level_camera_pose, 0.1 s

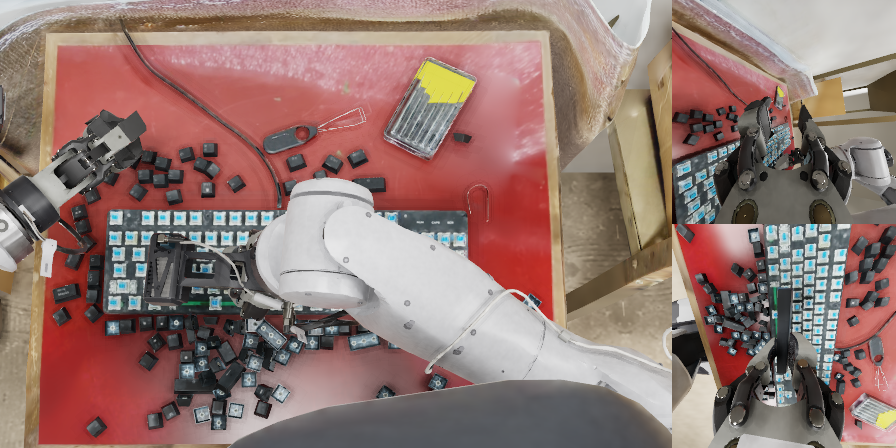R -109 921 146, -43 91 1, 6 2 100, 15. L -216 827 292, 68 20 70, 40 -91 -13, 35. Camera 1005, 0 97 22, 100 0 0
R473730286457591501506502600015 L446707323568520570540409487035

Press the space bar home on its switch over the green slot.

R468734284466594506499494600000 L446707323569520570540409487036
